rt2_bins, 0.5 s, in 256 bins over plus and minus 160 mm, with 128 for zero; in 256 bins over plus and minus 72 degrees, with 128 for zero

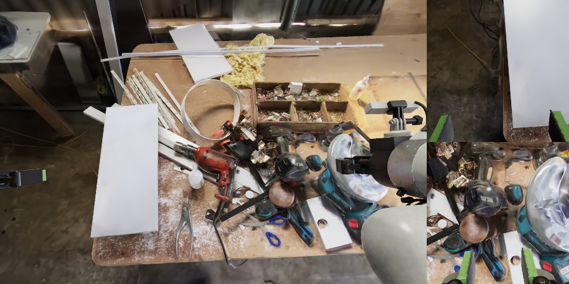R 348 -351 377, 46 -1 -89, 2 -100 2, 47. L 348 367 381, 46 0 -89, 2 -100 1, 88. Camera 132 -32 886, 48 -2 -88, -5 -100 0

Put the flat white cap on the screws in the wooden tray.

0 143 186 37 126 148 143 137 128 128 128 128 128 128 0
